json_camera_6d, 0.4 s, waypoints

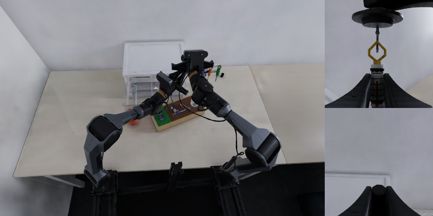R 109 -221 764, -11 -77 63, 99 -8 8, 15. L 94 -165 845, 66 -74 15, 74 60 -32, 14. Camera 990, 1 -50 -87
{"right": {"position": [0.109, -0.221, 0.764], "rotation": [0.012, -0.634, -0.773, 0.993, -0.080, 0.081], "gripper": 0.015}, "left": {"position": [0.094, -0.165, 0.845], "rotation": [-0.148, -0.320, -0.936, 0.737, 0.595, -0.320], "gripper": 0.014}}

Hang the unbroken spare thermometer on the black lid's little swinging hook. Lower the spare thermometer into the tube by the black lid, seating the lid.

{"right": {"position": [0.108, -0.221, 0.763], "rotation": [0.011, -0.633, -0.774, 0.993, -0.082, 0.081], "gripper": 0.009}, "left": {"position": [0.091, -0.158, 0.849], "rotation": [-0.151, -0.313, -0.937, 0.736, 0.598, -0.319], "gripper": 0.007}}
